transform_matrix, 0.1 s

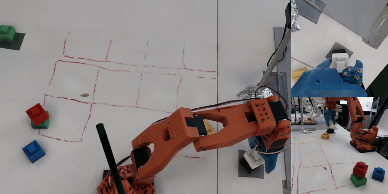R 66 -248 48, -2 -4 -100, -86 -51 4, 45. Camera -212 -52 763, 47 4 -88, 8 -100 0
matrix: 0.507 -0.862 -0.024 0.066 -0.862 -0.506 -0.041 -0.248 0.023 0.042 -0.999 0.048; gripper: 0.045

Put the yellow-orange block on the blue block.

matrix: 0.506 -0.862 -0.027 0.072 -0.862 -0.505 -0.032 -0.245 0.014 0.039 -0.999 0.055; gripper: 0.046
